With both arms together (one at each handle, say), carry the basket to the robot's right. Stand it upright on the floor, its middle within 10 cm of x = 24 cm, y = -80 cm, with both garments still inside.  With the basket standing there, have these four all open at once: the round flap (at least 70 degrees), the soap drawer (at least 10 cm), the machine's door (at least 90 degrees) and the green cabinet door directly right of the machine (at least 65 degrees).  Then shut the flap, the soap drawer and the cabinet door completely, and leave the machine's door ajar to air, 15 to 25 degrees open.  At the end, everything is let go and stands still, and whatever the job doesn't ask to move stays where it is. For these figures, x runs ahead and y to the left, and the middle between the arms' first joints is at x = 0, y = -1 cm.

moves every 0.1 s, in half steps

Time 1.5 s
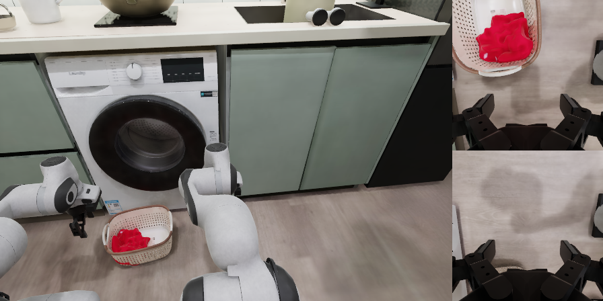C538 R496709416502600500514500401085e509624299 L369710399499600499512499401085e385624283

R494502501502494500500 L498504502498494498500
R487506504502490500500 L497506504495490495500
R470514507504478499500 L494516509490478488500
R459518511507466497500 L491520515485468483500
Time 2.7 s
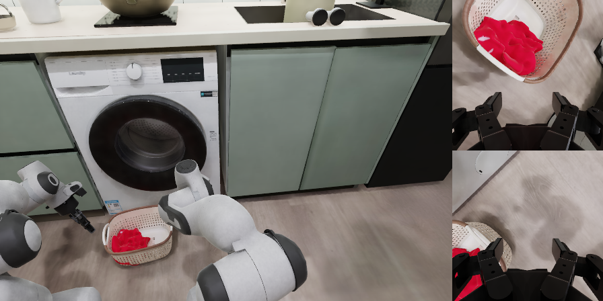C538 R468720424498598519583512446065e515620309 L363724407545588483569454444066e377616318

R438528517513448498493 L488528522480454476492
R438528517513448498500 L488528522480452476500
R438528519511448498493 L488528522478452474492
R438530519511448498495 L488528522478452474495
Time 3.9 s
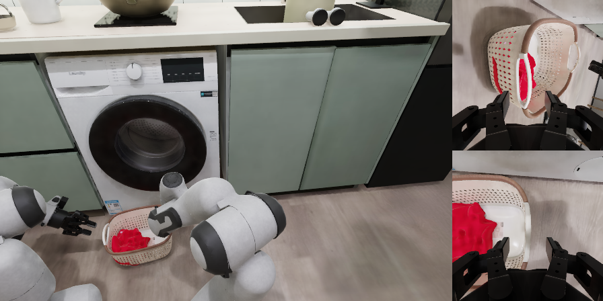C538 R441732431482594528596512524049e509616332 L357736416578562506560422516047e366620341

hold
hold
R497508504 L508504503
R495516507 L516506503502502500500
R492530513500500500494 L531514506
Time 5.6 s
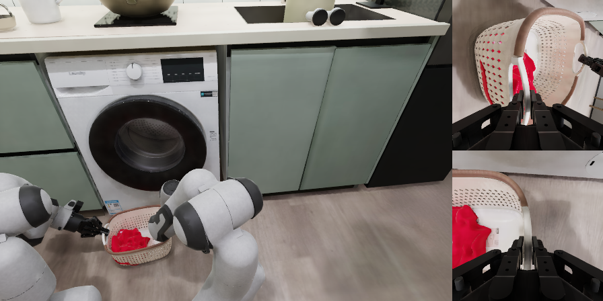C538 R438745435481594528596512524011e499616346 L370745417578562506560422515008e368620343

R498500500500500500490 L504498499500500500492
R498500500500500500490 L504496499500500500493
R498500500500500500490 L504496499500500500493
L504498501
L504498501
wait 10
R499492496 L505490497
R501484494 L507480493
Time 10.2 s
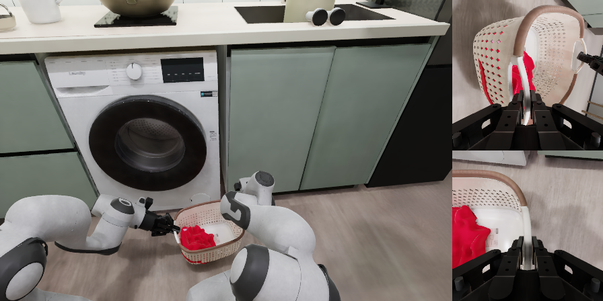C538 R521731431480594528595512528011e531625307 L454729410579561508560421517008e386616317

R628500503 L628500511500500500493
R629500497500504500490 L628502509500502500493
R631500493500504500490 L628500509500504500493
R630500487500506500490 L629502507500506500493
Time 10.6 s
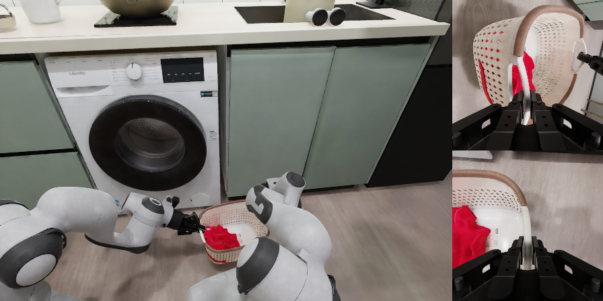C538 R549731430481594528596512525011e533626307 L481729410579561506560421515008e392617329

R631502483500508500490 L627502505500506500493
R630502479500508500490 L626502503502508500493
R629504475500508500490 L626502501502508502493
R629504471500510502490 L626502501502510502493
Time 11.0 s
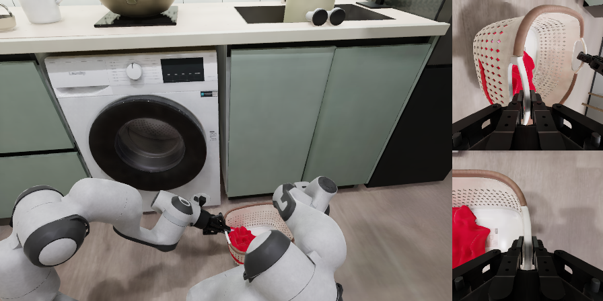C538 R576731424483594530598511519011e536626309 L507730409579561501561421511008e400622342

R628504464500512502490 L624504498500512502493
R629504462500514502490 L624506498500512500493
R627504460500514500490 L624506498500512500493
R629506460500514502490e544522506 L627506497502512502493
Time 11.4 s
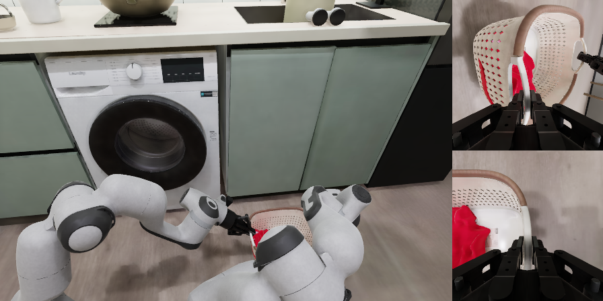C538 R603732415487594531599511508011e541628312 L533731407579561493561421505008e411630354

R627506460500514502490e550528503 L629504497502512502493
R627506460502512502490 L628504499502512500493
R628506458502512500490 L628506499502512500493
R627506460500514502490 L630506499500512500493
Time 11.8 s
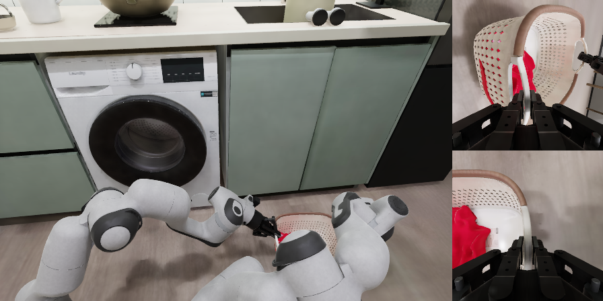C538 R630732406490594533599511499011e551635312 L559732405578561485562421499008e425643361

R627506460500514502490 L632504500500514502493
R623508461500512502490 L628506501500514500493
R619512463500512502490e564564497 L624508498502512500493
R591524472500510502490e555560498 L600518500502508500493
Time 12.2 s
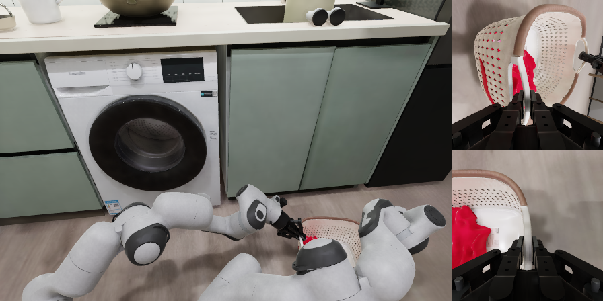C538 R655734398493594533599511489011e562644312 L584733403576561478561421493008e440661362

R569532478500508502490 L577526504502506500493
R532542490 L539536507
R512544500 L519538509
R498542502 L505534507
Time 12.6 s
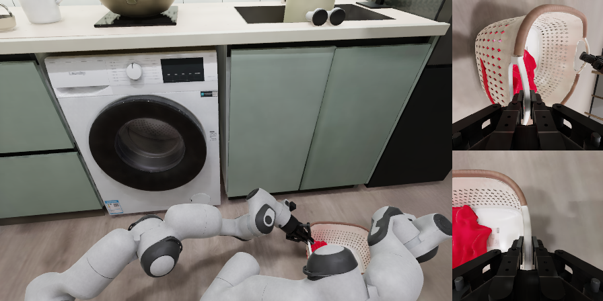C538 R662741396493594533598512487011e568651313 L591741403575562476562422492008e447675361

R498536500 L503528505
R498522498 L506516503
R498516500 L503510505
R496510499500500500525 L503504505500500498528
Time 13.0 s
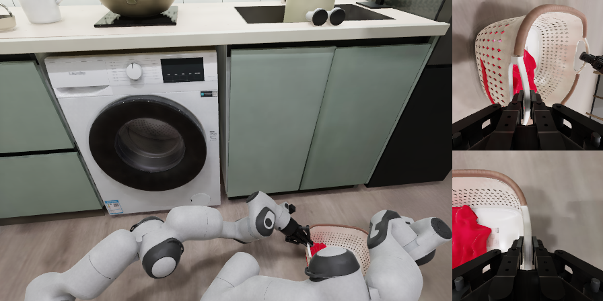C538 R662745395493594533598512487012e569653313 L592744403575562476562422491008e447677361

R496508499500500500525 L503500505500500498528
R496506499502500500524 L503500505500500500528
R498504498500500502515 L501502508502498500519
R499504496500500502506 L499508508502498500511
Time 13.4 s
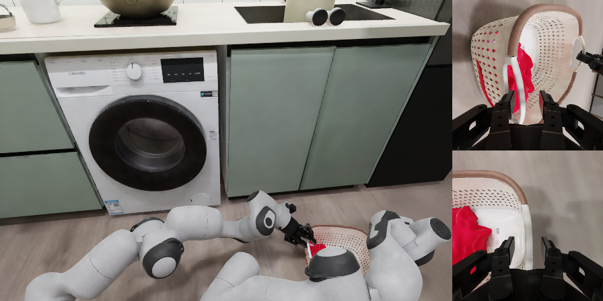C538 R661745395493594533598512487036e569653313 L592744403575561475561421491034e447678361

R498504500 L499508508
L499506504
hold
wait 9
R500494498 L492494501
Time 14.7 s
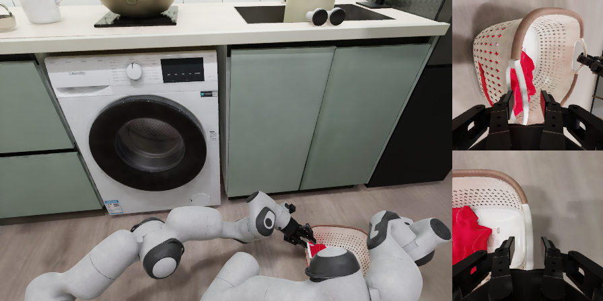C538 R661746396493594533598512487036e569653312 L592744404575561476561421491036e447677362

R501488494 L485488503
R502470488 L466470510
R501454484 L451458513
R497436481 L426448517502498502500
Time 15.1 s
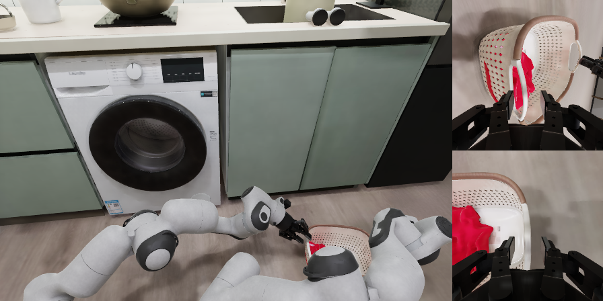C538 R662739393493594533598512487036e567650312 L585738407575562477562422491036e442667363

R495430485502500500500 L411444518506498503500
R483422503506500499500 L391442517511494504493
R472418517510500500500 L379442519515492507493
R459418537513500498492e467474478 L369446517519488508490
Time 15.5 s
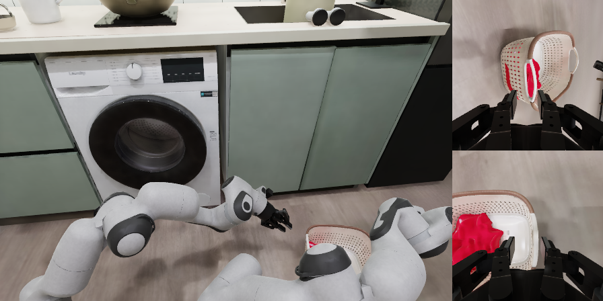C538 R659723396494592538598512487034e562645310 L563726412574566487565425487028e428645360

R453418546513500498492e467476478 L373442518519488508495
R450418552515500497490 L373444518519488508490
R452418552515500497495 L372446519517490509494
R452416552514500499493 L370444521519490509490
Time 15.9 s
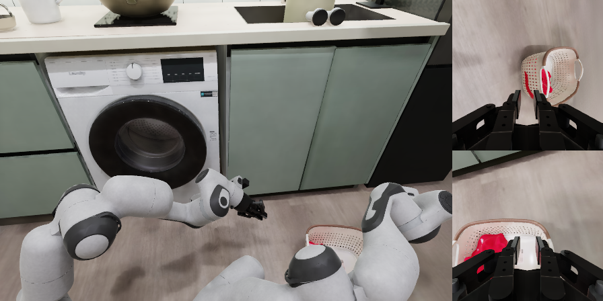C538 R651707405495588547599511489022e556641307 L540715417571571501570430484018e414629350

R450416552514500499500 L370444521519490509495
R452416552514500499492 L373444518519488509491
R452418550515500497495 L375444516519488509495
R452418552515500497493e481492484 L375442516519488509493
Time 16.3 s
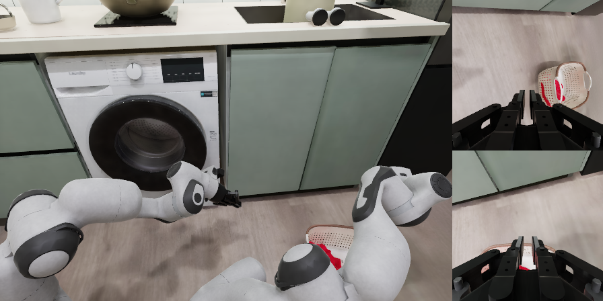C538 R641687419496582558599511491013e551637306 L511701423565574519576438480008e397619333

R452418550515502497500e485496483 L375440514518488511500
R453416548516500499493 L376436510518486511494
R455416547517500497500 L377434508520486514500
R453414546517500497495 L377434504520486514500
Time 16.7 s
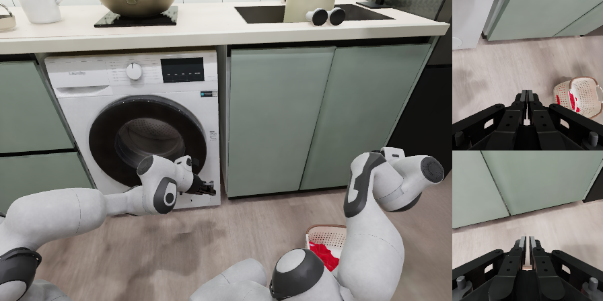C538 R632669430498574567599510493006e548636304 L486687426556574536582448479002e384616315

R451414546517502497500 L377434504518484515500
R451414544518500499495 L382430501519484516500
R454414542519500497500 L383428497519484516500
R454414540519500497500 L383426497519484516498
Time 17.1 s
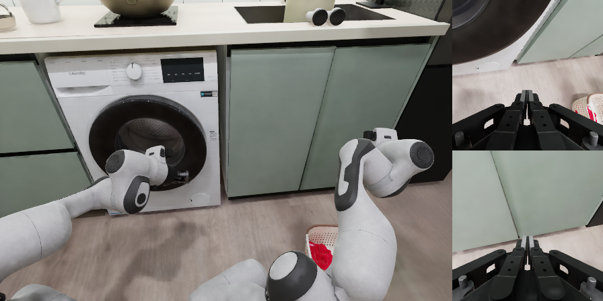C538 R623651439499564577599509494002e546635303 L461671427544572553589459482002e378620294

R452412542519500497500 L383426495519484516498
R452410540519500497499 L385424497519482516498
R454410538519500497499 L385426495519482516498
R454408538521500498499e506502501 L383426497519482518498
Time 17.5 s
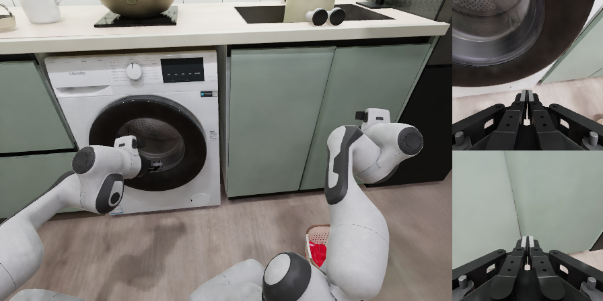C538 R613631448500553585600507495002e545634304 L437654427529567569595472488002e378628277

R452410540521500498499e508504503 L383426497519484518498
R454410538521500498499 L385426497519484516498
R454410538519500495499 L385424497521484516498
R454406540519500495499 L385424497521484516498
